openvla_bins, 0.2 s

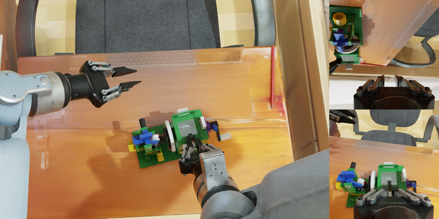R 58 65 1022, -16 -40 90, 97 -22 8, 8. L -63 -68 976, 74 -18 65, -38 -90 19, 24. Camera 1099, 0 -31 -95

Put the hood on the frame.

128 128 127 128 128 129 51 128 128 128 128 128 128 59
